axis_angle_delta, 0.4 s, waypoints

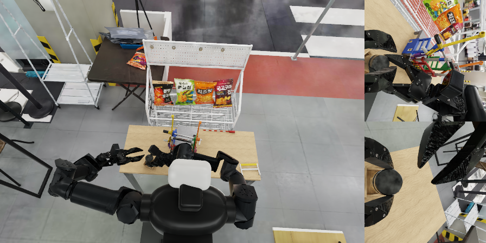R 374 243 93, 31 63 -71, 90 -43 0, 55. L 369 273 192, 38 -82 -43, -91 -42 0, 34. Camera -125 42 1408, 52 -1 -85, 2 -100 3

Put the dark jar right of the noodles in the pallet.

right position: 0.0 0.0 -1.1; rotation: 0.28 0.73 0.63 0.1; gripper: 1.4
left position: 0.0 0.0 0.0; rotation: -0.92 -0.37 -0.11 0.1; gripper: 3.3
